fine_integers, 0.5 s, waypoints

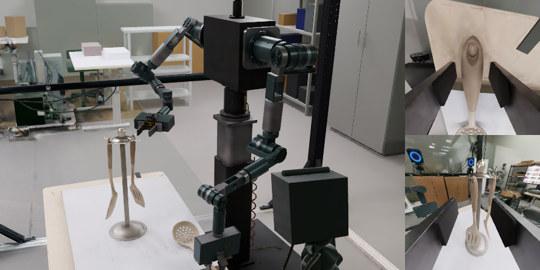R 471 17 366, 65 75 -7, 76 -66 0, 43. L 406 518 14, 1 -9 -100, 100 4 0, 44. Base. Camera 1000 1656 978, -41 -85 -34, -90 43 0
47129,1667,36552,-17852,-8165,-16599,4279,40595,51821,1359,21303,22196,-879,4388,0,0,0

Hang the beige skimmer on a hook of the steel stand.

47124,1683,36554,-17850,-8169,-16600,4296,40582,51868,1654,21305,22196,-874,0,5,4,5
